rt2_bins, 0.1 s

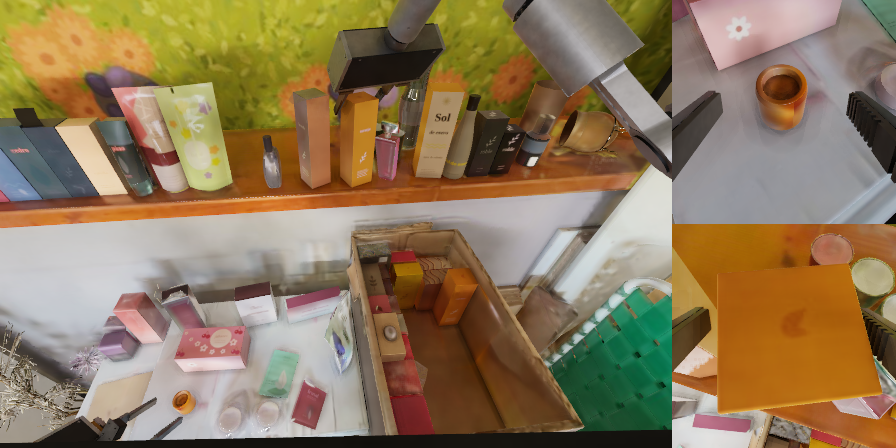R 727 -50 515, 62 25 -75, 37 -93 0, 75. L 326 339 66, 71 -38 -59, -47 -88 0, 66. Base. Head 0 41. Camera 143 -1 724, 75 -1 -67, -2 -100 0

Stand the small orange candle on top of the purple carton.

0 120 123 137 128 129 127 49 128 128 128 128 128 128 70 128 128 128 128 128
